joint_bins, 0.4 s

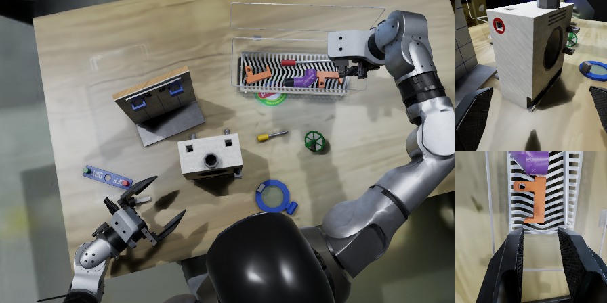R joints -50 -85 41 28 19 14 80, 269 -336 95, 15 22 -96, 88 -47 2, 26. L joints -26 81 -68 -4 -61 -44 -42, 203 94 90, 24 -96 -15, -97 -25 1, 80. Camera 100 19 931, 15 -8 -99, -46 -89 0

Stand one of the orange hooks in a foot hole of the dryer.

126 131 129 137 127 125 130 83 128 128 128 128 128 128 128 250
